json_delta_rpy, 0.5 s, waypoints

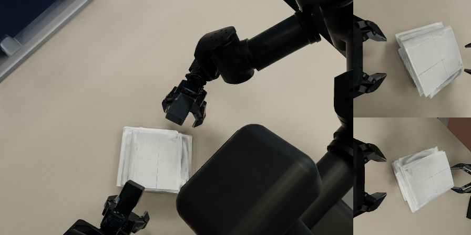R 282 -96 59, -14 46 -88, 95 30 1, 84. L 198 186 57, 9 -31 -95, -96 -29 1, 84. Camera 158 44 1168, 12 -12 -99, -70 -71 0

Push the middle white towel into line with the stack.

{"right": {"position": {"x": -96.2, "y": -23.1, "z": -3.2}, "rotation": {"roll": 1.5, "pitch": 0.9, "yaw": -33.6}}, "left": {"position": {"x": 89.6, "y": 16.3, "z": 3.0}, "rotation": {"roll": -2.1, "pitch": -0.9, "yaw": -33.0}, "grip": 0.78}}
